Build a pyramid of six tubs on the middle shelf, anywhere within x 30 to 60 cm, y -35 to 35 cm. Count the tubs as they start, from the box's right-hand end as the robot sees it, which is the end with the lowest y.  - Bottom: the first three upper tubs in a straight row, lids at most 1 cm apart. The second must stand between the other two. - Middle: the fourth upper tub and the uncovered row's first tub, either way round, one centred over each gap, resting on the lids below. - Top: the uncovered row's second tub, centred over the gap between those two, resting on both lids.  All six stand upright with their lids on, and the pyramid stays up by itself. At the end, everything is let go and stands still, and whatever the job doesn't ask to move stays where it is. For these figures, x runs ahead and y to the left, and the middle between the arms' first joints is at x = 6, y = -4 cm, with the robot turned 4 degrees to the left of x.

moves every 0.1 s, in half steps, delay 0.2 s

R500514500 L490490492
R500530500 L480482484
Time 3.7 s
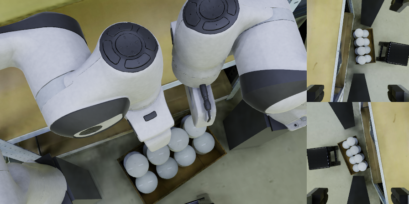C572 R518658308502600500481501598079e630570328 L490656296498600502546502411078e389571240

R500558500 L463468472
R503584499501502498500 L446456462
R505604498499504496500 L435450451
R508614496501506492500 L430448445
R508610496501508492500 L433454444
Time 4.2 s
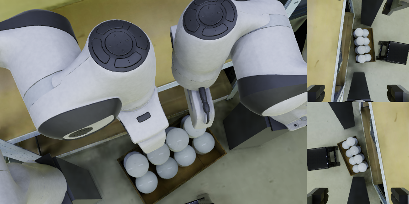C572 R518664308501600499481501598079e627569328 L486651294498600502547502412077e384574237

R509610493499512491500 L433458444
R512610491500514489500 L433460442
R512612489500514489500 L432460442
R510588489499512491500 L447472452
R513590488499512491500 L450474455
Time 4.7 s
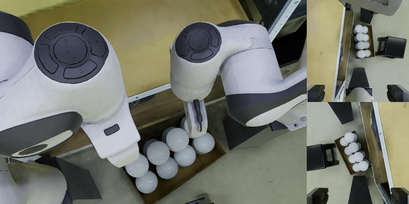C572 R520682308506600500485501599079e615565326 L476641287498600502546503411077e371585231

R515594486499514491500 L452476455
R520604486500516489500 L451474453
R517588487499512491500 L462480459
R520592486501512492500 L465478462
R520594486501512492500 L467478463
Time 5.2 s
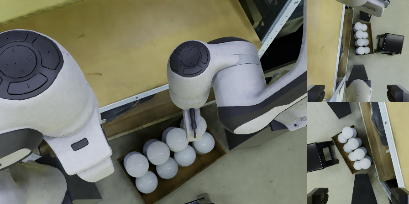C572 R522696308511599499491502600079e600564323 L467635281498600503546503411077e362595226

R526604486503514492500 L465476462
R524586487503512492500 L473480469
R526590488503512492500 L477480470
R527594489502512494500 L480484474
R529602489502512494500 L480484472
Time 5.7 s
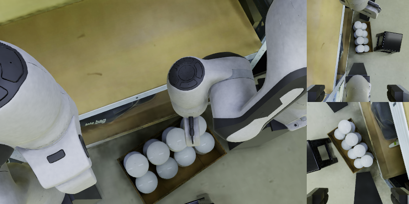C572 R525711307515599499497501600079e583566319 L462631278499600503546503411077e358602225

R525586490504510495500 L483486475
R525592494505510493500 L488490479
R523596495503510492500 L491494482
R523604495503512491500 L495498483
R517590495503510492500 L495498483
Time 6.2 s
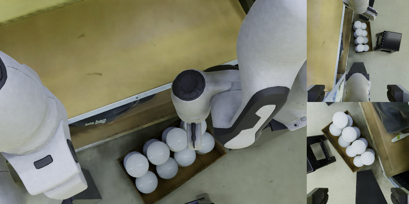C572 R530724307518598500502500600079e566571316 L459629276499600503546503411077e356605224

R518594502503510492500 L495498483
R520600505501512492500 L496498486
R523608508501514492500 L498498493
R519590507500514494500
R523594508500514494500
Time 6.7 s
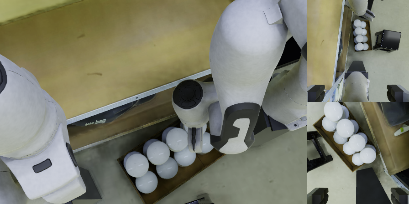C572 R534738307522598501506498600079e550581313 L459628274498600502546502411077e356605224

R526596509499516496500
R532604511499518497500
R529586508499516497500
R535590510499518497500
R536592511498520499500
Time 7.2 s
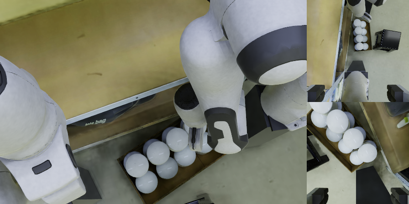C572 R538752310525597499513498599079e535595315 L459628274498600502546502411077e356605225

R540598514497522501500
R535584510497518501500
R537588509497518501500
R537592509497518503500
R539600510496518505500
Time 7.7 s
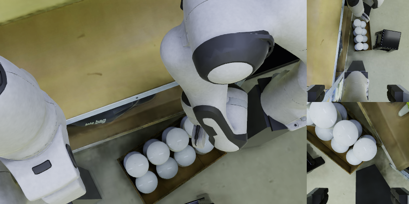C572 R544765314525597496522498597079e525612322 L459628274498600502546502411077e356605225

R534584506497514503500
R531592503497512503500
R527598501497512503500
R525602502496510505500
R521582501499508504500
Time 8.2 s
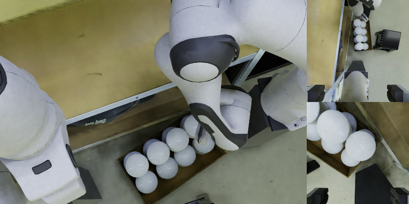C572 R550778317524597494531498595079e519629329 L459628274498600502546502411077e356605225

R518578502499506504500
R512572502
R506566500
R506560500
R506550500
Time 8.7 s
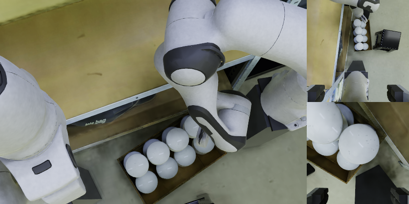C572 R553790317523597493534499594079e518644332 L459628274498600502546502411077e356605225

R506544500
R506538500
R506536502
R506534502
R506534502499502504500
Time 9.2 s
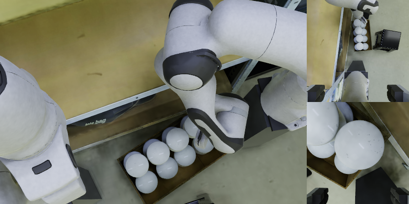C572 R553796317523597493535499594079e518651332 L459628274498600502546502411077e356605225

R506532500
R506526500
R506520500
R506516500
R506512500
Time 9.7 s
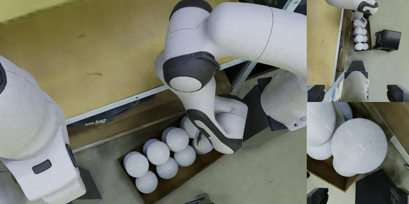C572 R553800317522597492535499594079e519654333 L459628274498600502547502412077e356605224

R506510502
R504508501
R502504501
hold
hold
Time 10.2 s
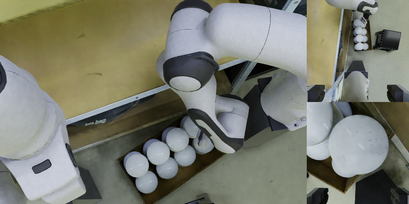C572 R554801317521597492535500594079e519656334 L459628274498600502547502412077e356605224

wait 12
R499506497504498501500
R499514496507498505500
R499526497510498508500
R502538501511500510500
R505552504512500508500
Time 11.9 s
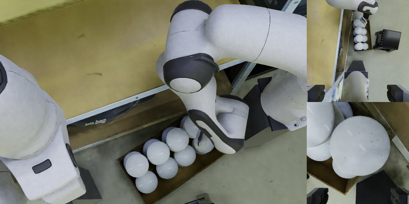C572 R553802317520598492535500594079e519657333 L459628274498600502546502411077e356605225

R508548507511500506500e507554473 Le500500500
R507552509509502505500
R505542510507502505500
R503540510508502503500
R503538510506502502500e509536486
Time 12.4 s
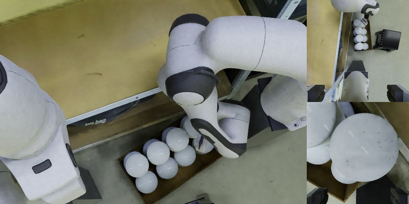C572 R553806316516599496534498594079e519662327 L459628274498600502546502411077e356605225

R503534510
R506530508
R501524509
R497520509
R492516512
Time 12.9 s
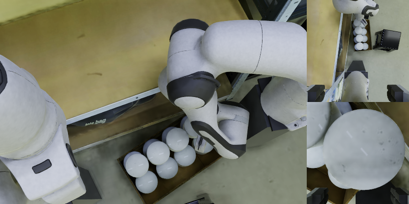C572 R553810316515599497535497594079e520665326 L459628274498600502546502411077e356605225

R487514512
R492514512
R492512510
R492510510
R492508510
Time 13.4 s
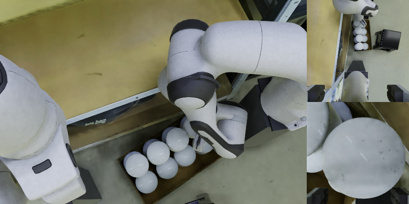C572 R550810317513599498535497594079e520666326 L459628274498600502546502411077e356605225

R492508510e499496491
R495508509e499496491
R498506506
R501506504
R503506503
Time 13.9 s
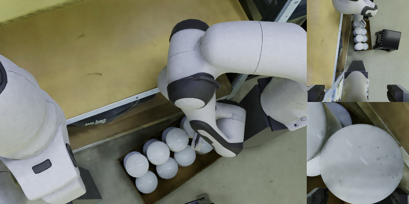C572 R549811318513599498535497593079e520666326 L459628274498600502546502411077e356605225

R501506504
R501504504
hold
hold
hold
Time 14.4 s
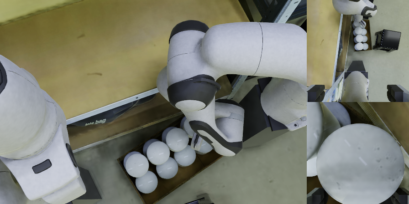C572 R549811319515599498535496594079e520665325 L459628274498600502546502411077e356605225

R500500500500500500482
R500500500500500500482
R500500500500500500484
R500500500500500500484
R500500500500500500484
